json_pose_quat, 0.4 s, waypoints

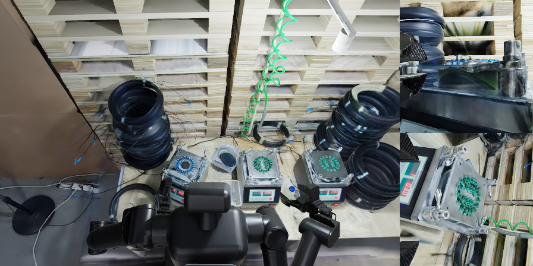R 264 -439 331, 75 31 -58, 37 -93 -2, 105. L 348 194 265, 100 -9 -3, -3 1 -100, 18. Camera -197 29 1518, 57 -1 -82, -1 -100 0
{"right": {"position": [0.264, -0.439, 0.331], "rotation": [0.094, -0.872, -0.166, -0.450], "gripper": 0.105}, "left": {"position": [0.348, 0.194, 0.265], "rotation": [0.473, -0.484, 0.531, -0.511], "gripper": 0.018}}

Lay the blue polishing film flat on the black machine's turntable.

{"left": {"position": [0.359, 0.192, 0.266], "rotation": [0.478, -0.480, 0.523, -0.517], "gripper": 0.017}}
